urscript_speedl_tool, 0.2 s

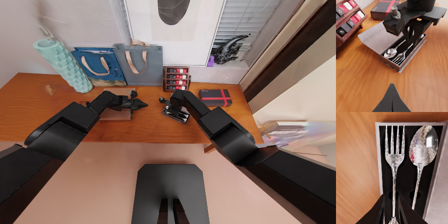R 45 603 339, -2 100 -1, 45 2 89, 17. L -130 546 365, 90 40 18, 19 1 -98, 0. Base. Camera 649, 0 86 50, 100 -1 0

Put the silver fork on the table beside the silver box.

speedl(in_tool([-0.019, 0.014, 0.008, -0.02, -0.02, 0.01]), a=5) # right
rq_move(208) # right
speedl(in_tool([0.000, 0.000, 0.000, 0.00, 0.00, 0.00]), a=5) # left
rq_move(255) # left
set_base([0.000, 0.000, 0.00])
